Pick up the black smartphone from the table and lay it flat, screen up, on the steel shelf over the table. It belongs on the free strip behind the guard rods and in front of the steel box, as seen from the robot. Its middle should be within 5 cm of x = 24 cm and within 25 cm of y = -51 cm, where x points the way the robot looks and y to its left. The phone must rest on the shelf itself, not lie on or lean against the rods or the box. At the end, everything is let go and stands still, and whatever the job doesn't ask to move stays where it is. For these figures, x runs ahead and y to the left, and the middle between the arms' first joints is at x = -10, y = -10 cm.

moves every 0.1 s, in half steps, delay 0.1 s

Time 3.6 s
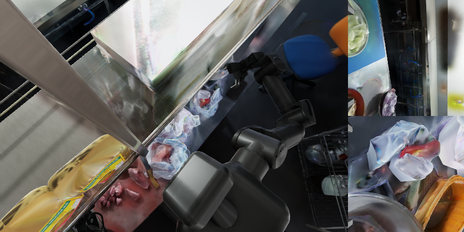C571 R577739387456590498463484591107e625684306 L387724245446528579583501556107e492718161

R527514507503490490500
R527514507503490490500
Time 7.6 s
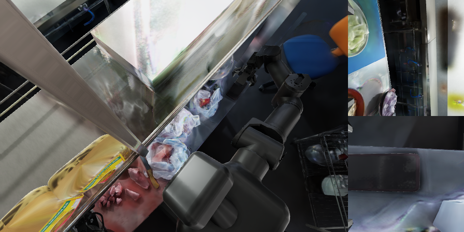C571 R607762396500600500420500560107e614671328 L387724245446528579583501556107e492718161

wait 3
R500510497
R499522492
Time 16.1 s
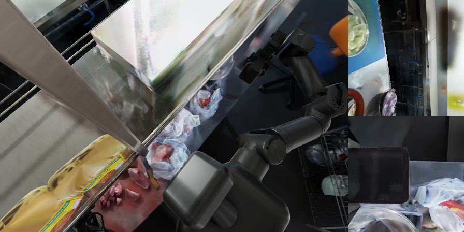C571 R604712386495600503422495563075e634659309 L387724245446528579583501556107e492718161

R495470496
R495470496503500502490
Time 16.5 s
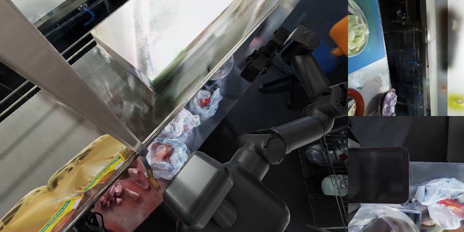C571 R603707385495600504422493563075e635657307 L387724245446528579583501556107e492718161

R498472493
R495472494502500501490
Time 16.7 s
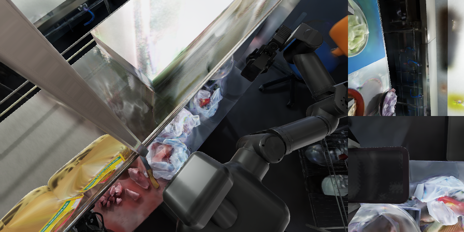C571 R603703384495600505422493563075e636654306 L387724245446528579583501556107e492718161

R494472495
R495470496502500504490e506472492
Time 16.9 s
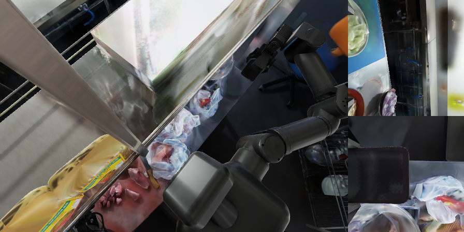C571 R603701384494600505423492563075e636653306 L387724245446528579583501556107e492718161

R494470495e507464490
R500472493501500498490
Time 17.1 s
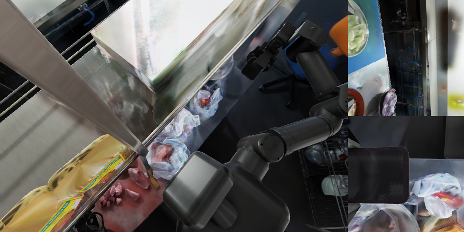C571 R602697383492600506423490563075e637650305 L387724245446528579583501556107e492718161

R496472495502500501490
R494472495
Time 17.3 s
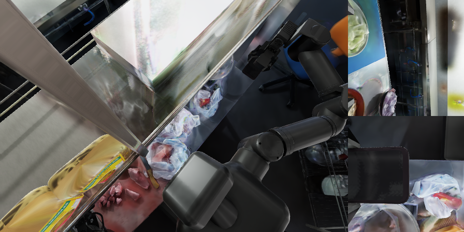C571 R601695382492599506423490563075e637649304 L387724245446528579583501556107e492718161

R494472495503502502490e506470489
R494470495e505462486
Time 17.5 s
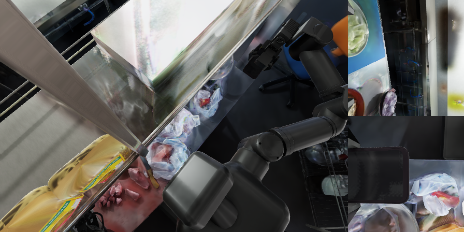C571 R601693382491599507423489563075e638647304 L387724245446528579583501556107e492718161

R500472493501500498490
R496472492502500501490
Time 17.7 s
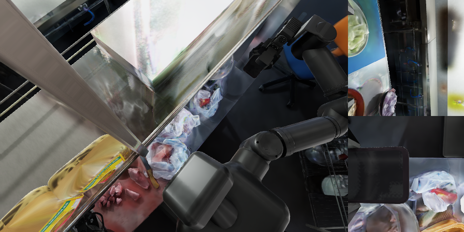C571 R600689381491599508424488563075e638644303 L387724245446528579583501556107e492718161

R495470494
R494470495503500502490e503468490
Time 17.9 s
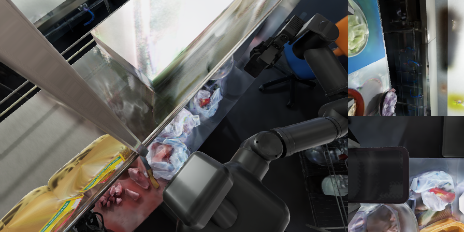C571 R600686380490599508424488564075e638642302 L387724245446528579583501556107e492718161

R494470495e502462487
R500474493503500500490
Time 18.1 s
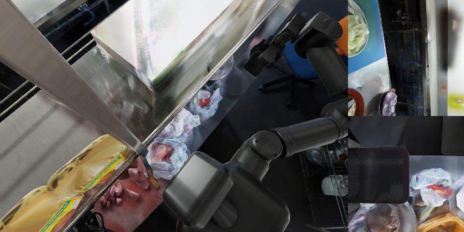C571 R599683380489599509424486563075e639640301 L387724245446528579583501556107e492718161

R496472495
R495470494
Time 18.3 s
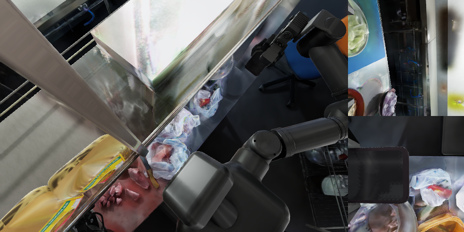C571 R599680379489599510424485563075e639639300 L387724245446528579583501556107e492718161

R494470495502500504490e500466490
R494472495e500460487
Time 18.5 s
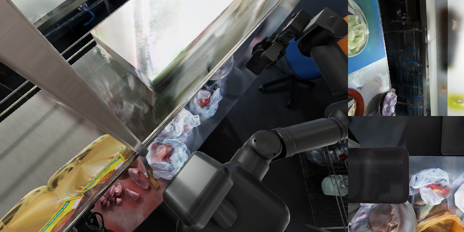C571 R598677379486598511424483563075e639636299 L387724245446528579583501556107e492718161

R502472494
R496472495502500501490
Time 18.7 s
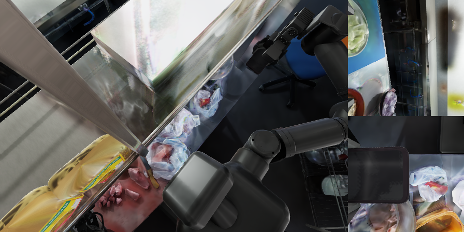C571 R598675378487599510424484563075e639634298 L387724245446528579583501556107e492718161

R494470495
R495470494503500502490e498466486
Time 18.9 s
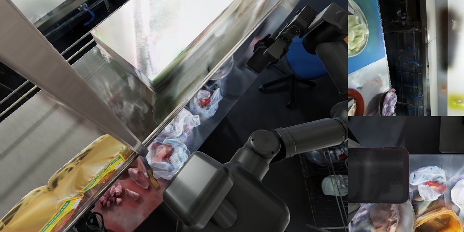C571 R598673377487599511425483563075e639632298 L387724245446528579583501556107e492718161

R494470495e496460485
R500474493501502498490
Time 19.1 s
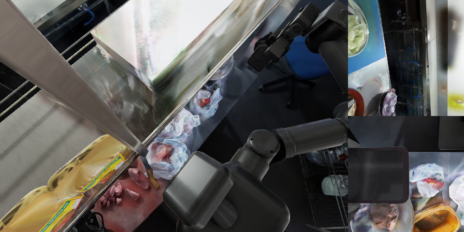C571 R597669377485598512425481563075e638629296 L387724245446528579583501556107e492718161

R495474494502500501490
R495470494503500502490
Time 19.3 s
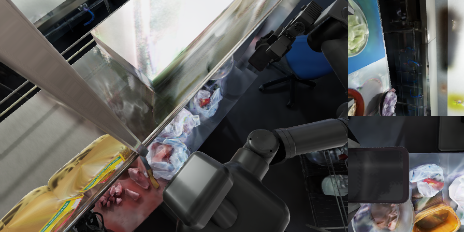C571 R597666376485598512425481564075e638628296 L387724245446528579583501556107e492718161

R494470495e495468486
R494470495503500502490e492460487
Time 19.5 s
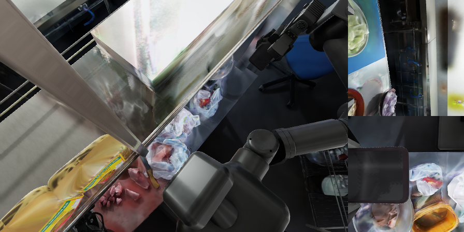C571 R596664375484598513426479563075e638626295 L387724245446528579583501556107e492718161

R499472494
R498472496502500501490
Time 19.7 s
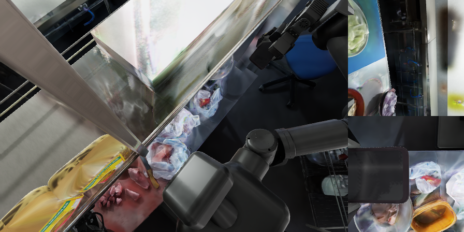C571 R595660374484598514426479563075e637623294 L387724245446528579583501556107e492718161

R495470496
R496470495503502502490e492470487
